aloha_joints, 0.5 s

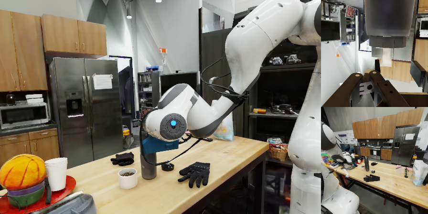R joints 6 -12 38 -140 -96 118 133, 518 234 267, 92 -36 -16, 37 93 0, 48. Camera -125 661 432, 78 -62 -14, -63 -78 -4
[0.100, -0.204, 0.666, -2.451, -1.684, 2.059, 2.323, 0.55]

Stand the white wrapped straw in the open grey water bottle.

[0.217, -0.400, 0.689, -2.532, -1.479, 2.042, 2.223, 1.00]
